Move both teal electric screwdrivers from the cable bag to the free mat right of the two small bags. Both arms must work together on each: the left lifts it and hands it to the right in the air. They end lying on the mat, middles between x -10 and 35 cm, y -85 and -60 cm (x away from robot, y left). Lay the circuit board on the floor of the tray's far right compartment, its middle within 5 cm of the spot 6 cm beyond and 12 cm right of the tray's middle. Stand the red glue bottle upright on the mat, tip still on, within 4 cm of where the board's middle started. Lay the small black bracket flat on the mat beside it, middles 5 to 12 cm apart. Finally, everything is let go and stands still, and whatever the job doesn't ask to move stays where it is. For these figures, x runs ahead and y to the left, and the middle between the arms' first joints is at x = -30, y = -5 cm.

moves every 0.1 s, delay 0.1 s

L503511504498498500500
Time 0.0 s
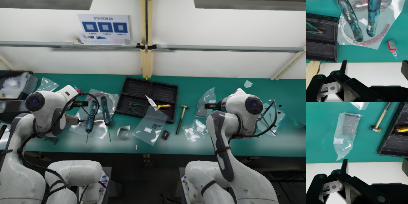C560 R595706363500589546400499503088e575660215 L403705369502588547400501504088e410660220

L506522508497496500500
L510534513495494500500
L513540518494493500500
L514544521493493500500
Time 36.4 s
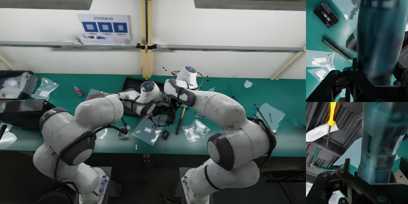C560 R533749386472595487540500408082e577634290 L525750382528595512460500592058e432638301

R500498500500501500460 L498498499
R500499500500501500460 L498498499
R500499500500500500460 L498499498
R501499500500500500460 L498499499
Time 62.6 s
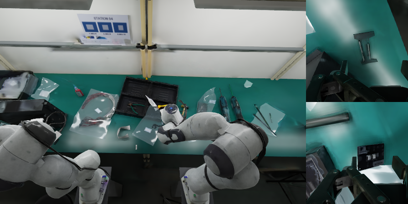C560 R533780355502600500448501414054e573633284 L331778343479597515444500417088e402634285

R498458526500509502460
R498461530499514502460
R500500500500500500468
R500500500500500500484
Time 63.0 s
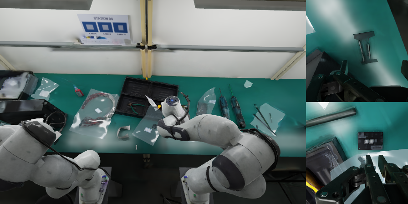C560 R533769360501600501442501418011e577633277 L331778343479597515444500417088e402634285

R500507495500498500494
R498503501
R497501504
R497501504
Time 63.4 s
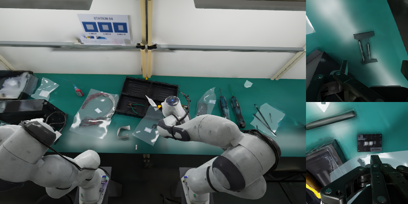C560 R533770359502600500442501418000e577633276 L331778343479597515444500417088e402634285

R497501504501499501540
R497501504501499501540
R498501504501499501540
R499501503501500501540
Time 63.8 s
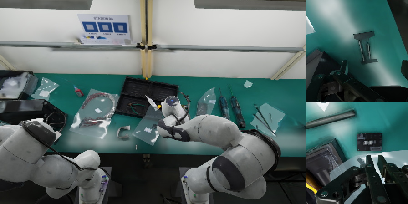C560 R533770359502600500443501418028e577633277 L331778343479597515444500417088e402634285

R500514501500500501540
R501527499500499501540
R501541496499499501535
R501551495498499501522
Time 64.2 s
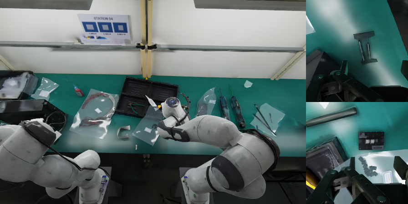C560 R533773359501600503443503418079e575633279 L331778343479597515444500417088e402634285

R500553496498499501509
R499550497
R499538499
R499532500
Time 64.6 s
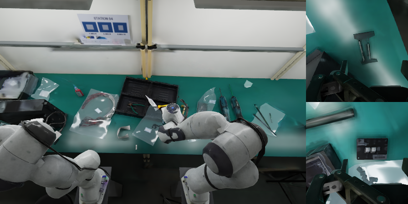C560 R533786358500600502444502417089e570634289 L331778343478597515444500417088e402634285

R499526501
R499523502
R499519503
R499518503
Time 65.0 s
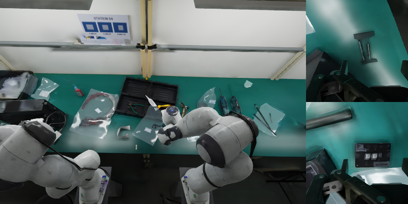C560 R533792357499600502444501417089e567636296 L331778343478597515444500417088e402634285

R499517503
R499516504
R499517504
R499517505
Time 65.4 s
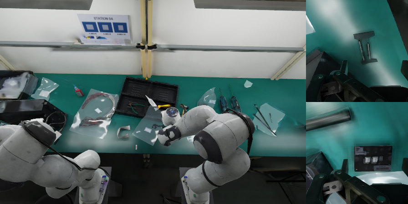C560 R533795357499600502444501417089e566637299 L331778343478597515444500417088e402634285

R499516505
R499513505
R500511505
R500508505
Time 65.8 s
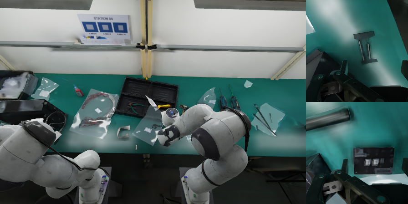C560 R533797357499600502444501417089e565638301 L331778343478597515444500417088e402634285

R500507504
R500507504
R501507504
R501507504
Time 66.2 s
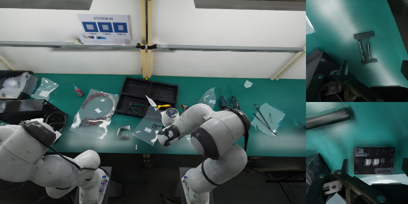C560 R533797357499600502444501417089e564638303 L331778343478597515444500417088e402634285

R501505503
R501503502
hold
hold
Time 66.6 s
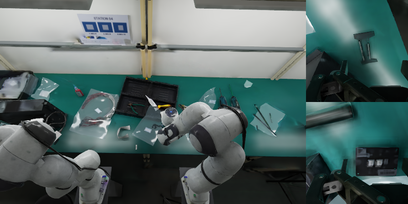C560 R533799358500600501444500417089e564639305 L331778343478597515444500417088e402634285

hold
R500498499
R500498499
R500498499
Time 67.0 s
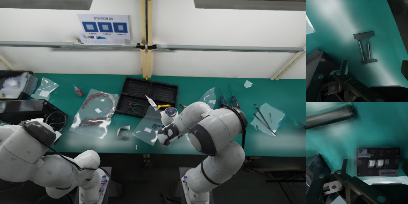C560 R533799358500600501444501417089e563639305 L331778343478597515444500417088e402634285

R500498499
R500498499
R499498499
R499498498
R500498498
R500498498
R500498498
R500498498
R500499498
R501499498
R501500498
R501500498
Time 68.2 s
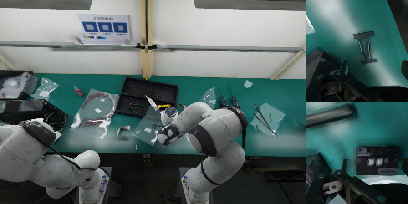C560 R533799358500600501444501417089e563639304 L331778343478597515444500417088e402634285

hold
hold
hold
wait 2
R500500501500500500460
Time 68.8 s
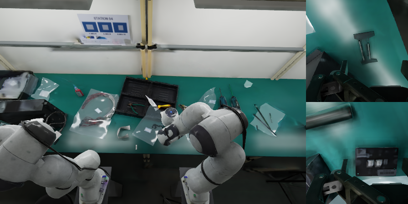C560 R533799358500600501444501417089e564639304 L331778343478597515444500417088e402634285

R500500501500500500460
R500500501500500500460
R500500500500500500460
R500500500500500500460
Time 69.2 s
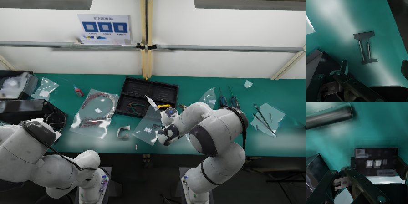C560 R533799358500600501444501417066e564639304 L331778343478597515444500417088e402634285

R500500500500500500460
R500500500500500500460
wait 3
R499488502
R498476504
R498463506
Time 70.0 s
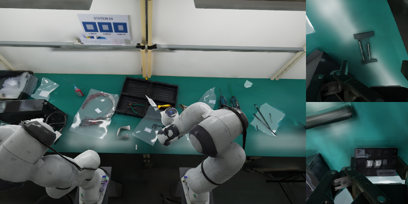C560 R533798358500600501444501417066e564638303 L331778343478597515444500417088e402634285

R497453507
R497448509
R496447511
R496448514499502501490
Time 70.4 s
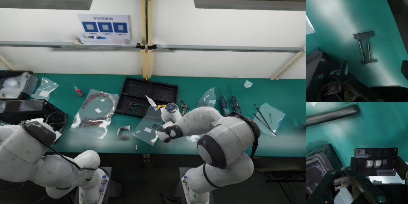C560 R533784361501600502444502417066e570635291 L331778343478597515444500417088e402634285

R496451517498504502490
R497454522498509502490
R498457526498514502490
R500460531498518502490
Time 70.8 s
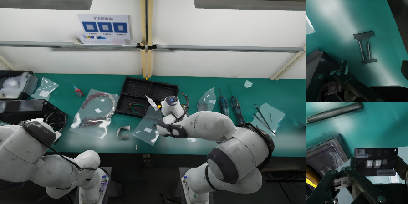C560 R532770366501600503439503421066e574633281 L331778343478597515444500417088e402634285

R500462533498521502490
R500467538498523502490
R500472542497525502490
R499480547497525502490
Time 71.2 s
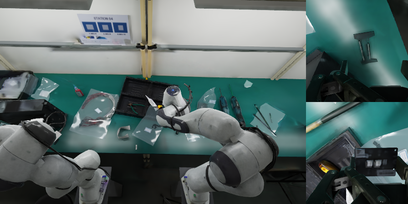C560 R533760373501600504425503434066e575633280 L331778343478597515444500417088e402634285

R499488551497524501490
R497499555496522501490
R497506557496521501490
R497513559496519501490
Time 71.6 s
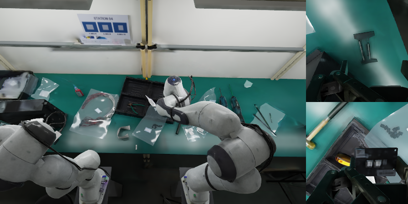C560 R533753385500600504411502454066e574633284 L331778343478597515444500417088e402634285

R498516560496518500490
R498519559496517500490
R498520559496516500490
R499522559496515500490
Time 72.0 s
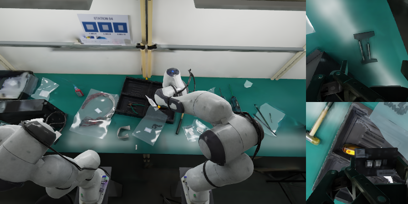C560 R532755401500600504403501474066e570636298 L331778343478597515444500417088e402634285

R499523559496515500490
R499524558497516500490
R499525558497517500490
R499526557497517500490
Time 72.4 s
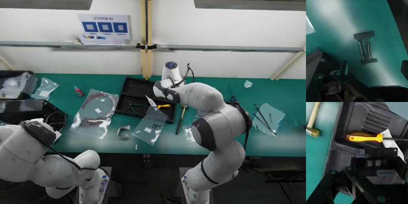C560 R532759415500600503400500491066e567642311 L331778343478597515444500417088e402634285

R499527557497516500490
R498530556497517500490
R498533555497517500490
R498539551497516500490
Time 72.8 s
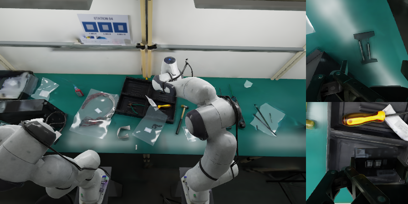C560 R532763429501600503400500509066e563649322 L331778343478597515444500417088e402634285

R497545547497514500490
R496552538497509501490
R496557531497505501490
R495558524497502501490
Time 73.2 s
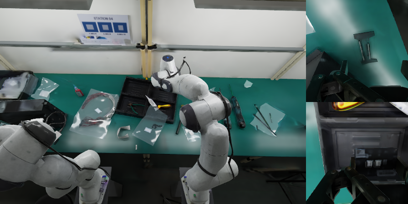C560 R533773439502600502402502520066e561657332 L331778343478597515444500417088e402634285

R495555520498501502490
R495546517
R496540514
R496535512
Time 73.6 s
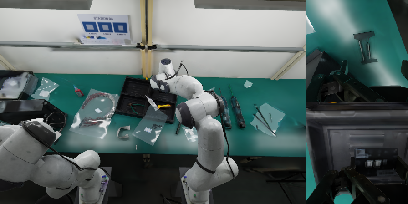C560 R532784442503600501402503520066e559664338 L331778343478597515444500417088e402634285

R497528510499501503490
R497527509499501503490
R497527508499501503490
R497527507499501503490
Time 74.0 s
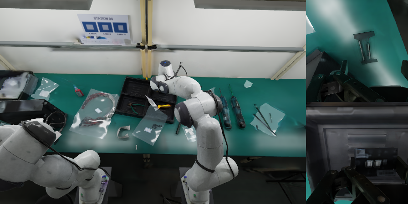C560 R532789443503600502402503520066e558667340 L331778343478597515444500417088e402634285

R497525507499501503490
R497525507499501503490
R497524507499501503490
R497522507499501503490
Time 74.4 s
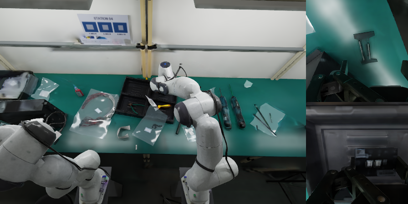C560 R532791443503600502402503520066e558668341 L331778343478597515444500417088e402634285

R497523506499501503490
R497523506499501503490
R497522506499501503490
R497520506498501503490
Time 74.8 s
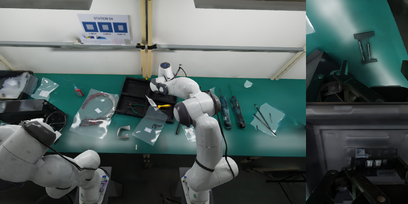C560 R532793443503600502402503520066e558669341 L331778343478597515444500417088e402634285

R497518506498501503490
R497517506499501503490
R497517506498501503490
R497517505498501503490
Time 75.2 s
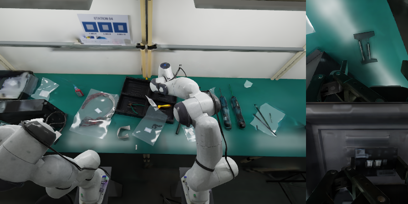C560 R532794443503600502402503520066e558670342 L331778343478597515444500417088e402634285

R497515505498501503490
R497511503
R497505502
R497500500
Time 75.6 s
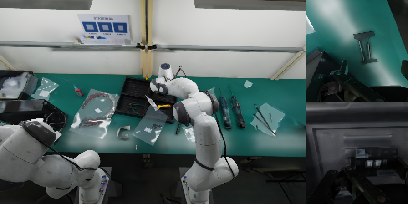C560 R532798445502600501402502522066e558673344 L331778343478597515444500417088e402634285

R497499499
R498499497
R498499497
R498499497
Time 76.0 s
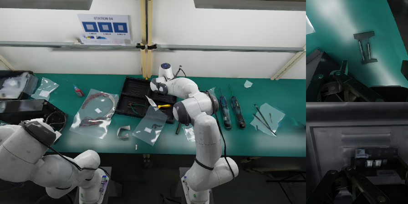C560 R532798445501600500402501521066e558674344 L331778343478597515444500417088e402634285

R498499497
R499499497
R499499497
R500499497
R500499497
R500499497500500500517 L498509503500500500464
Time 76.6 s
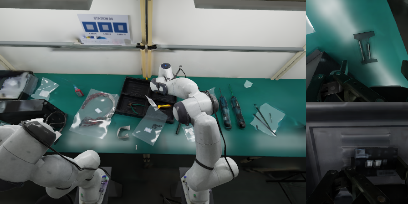C560 R531798445501600500402501521066e558674344 L331778343478597515444500417088e401634286

R500498497500500500517 L496519506500500500464
R500499497500500500517 L494530510500500500465
R501499498500500500512 L492538512499500500483
R503488499 L491540513
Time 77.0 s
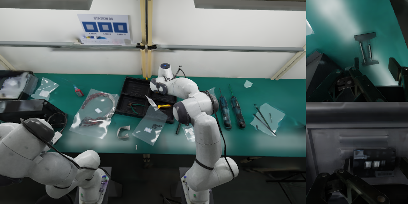C560 R530798444500600500402500520083e558674344 L330783343478596516443500418052e397635291

R504477500 L490539514
R504465499 L490534513
R504458499 L491529512
R504466498 L493520510
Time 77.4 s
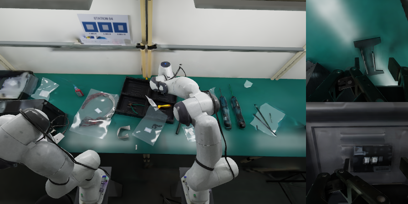C560 R530791445500600500402500520083e558671342 L328794345479597514442499419052e388640302

R504470498 L495511508
R504477497 L496504506501497500500
R504480498 L497500505501497500500
R504482499 L498498505501497500500
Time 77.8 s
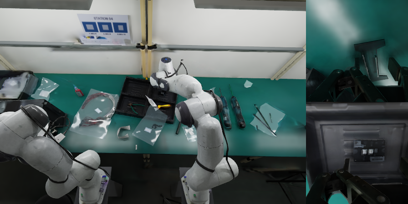C560 R530783445500600500402500520083e559667340 L327797346479597514441499419052e384642306

R504487499 L499498505501497500500
R504489499 L500498504501497499500
R504490499 L501499503
R504490499
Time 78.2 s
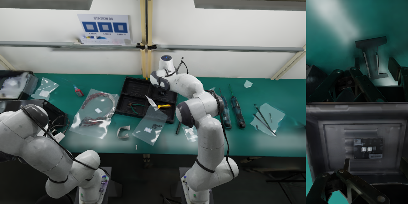C560 R530779445500600500402500520083e559665339 L327797348478597515443500418052e384642306

R504489500
R504488500 L499500497
R504489500 L499500498
R504492500
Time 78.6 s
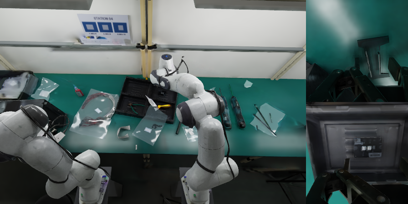C560 R530777444500600500402500520083e560664338 L327797347478597515444500417052e384642306

R504495500
R504497500
R504498500
R504498500
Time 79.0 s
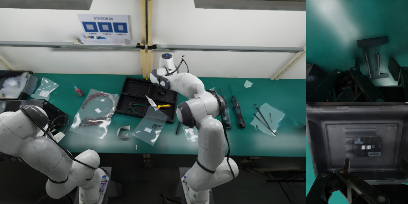C560 R530776444500600500402500520083e560664337 L327797347479597514444500417052e384642306

R504498501
R503499501
R502499501
hold
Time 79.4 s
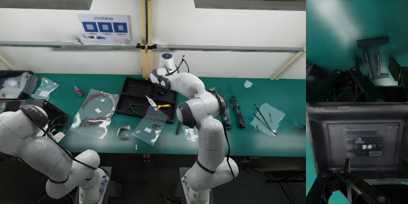C560 R531775444500600500402500521083e560663337 L327797347479597514444500417052e384642306

hold
hold
L500499499500501501460
L500499499500501501460
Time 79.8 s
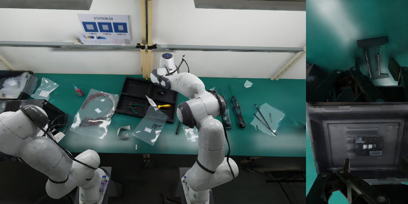C560 R531775444500600500402500521083e560663337 L327797347479597514444500417049e384642306

L500499499500501501460
L501499499500501501467
L502500500500501500480
L502500500500501500480
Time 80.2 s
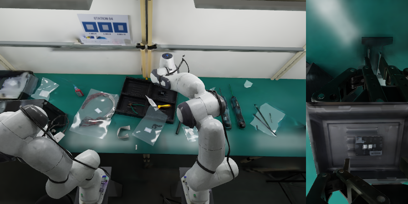C560 R531775444500600500402500521083e560663337 L326797347479597514444500417019e384642306

L501500499500501500480
hold
hold
hold
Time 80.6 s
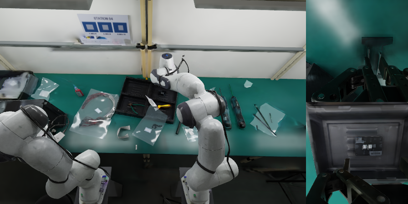C560 R531775444500600500402500521083e560663337 L326797348479597514444500417019e384642305

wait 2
R511496495 L501489495
R520493490 L501478492
R531488485501500499500 L503464487
R537484481 L504453485
R540481478502500501500 L512446485500499499490
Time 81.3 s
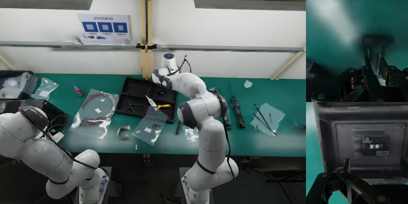C560 R538773442502600500402502521083e562660334 L326792346479597514443500418019e389639300

R540481476 L518445485499499498490
R540481475503500501500 L529449488498499495490
R539482476 L535453491496498493490
R538483476 L541459495496498492490
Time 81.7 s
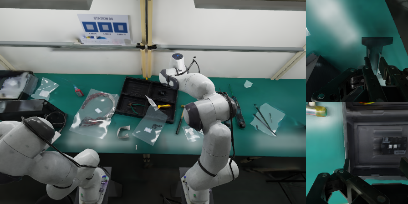C560 R551768437502600501402502521083e567653328 L331779341483598510443498418019e402634286

R537483476 L545462500496499492490
R537483477 L548467503496498491490
R538483478503500501500 L549470505496498490490e531504458
R538483479503500501500 L550473508496497490490e524505464
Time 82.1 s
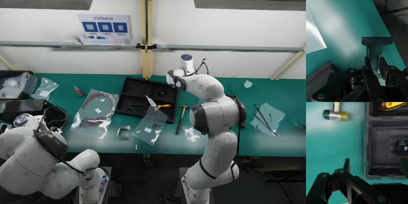C560 R563763431502600502402502521083e571647321 L344770340491600503441498419019e415633275

R538483479503500501500 L551475511496497490490
R537482479 L550478513498500493490
R537482479503499500500 L549480515500505496490
R537481480503499500500 L550483518501507498490
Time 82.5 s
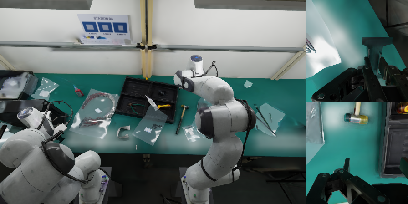C560 R573759426502600503402501521083e574643316 L355766342498600499439498421019e420634267

R537482480503499500500 L553486518502508498490
R538481480503500500500 L554489517502508498490
R538481480503500500500 L553490517502508499490
R539481480503500500500 L553492518502508499490
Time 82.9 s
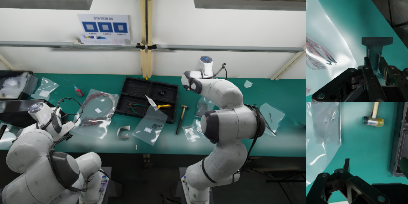C560 R586754420502600504402501521083e578639308 L370763347499600498429498430019e423636262

R539481480 L553493519502508499490
R539481480 L553495519502508499490
R538481480503499500500 L552496519501508498490
R534482481 L552496520501509498490
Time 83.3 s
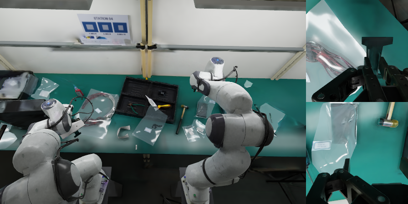C560 R599749415501600507402500521083e581637302 L384763352499600499421498439019e423636259

R530484483 L552497520501509498490
R519488489 L553497520501510498490
R510492493 L553498521501510498490
R503495497 L554499521501511498490
